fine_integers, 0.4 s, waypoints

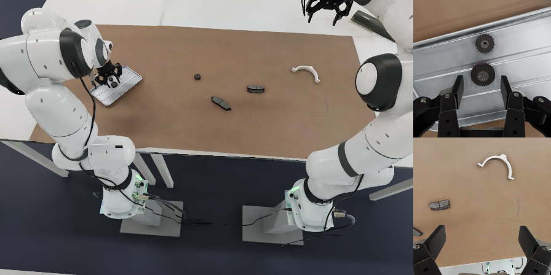R 558 -365 350, -5 -2 -100, -15 -99 3, 88. L 466 538 27, 1 0 -100, 65 -76 0, 51. Camera -285 29 969, 45 2 -89, 6 -100 1
55757,-36549,35008,31065,-2352,-781,8780,46619,53846,2699,-29483,-10843,-96,5051

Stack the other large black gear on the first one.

55759,-36545,35012,31065,-2351,-779,8778,47000,53950,2212,-29443,-10835,-12,4626
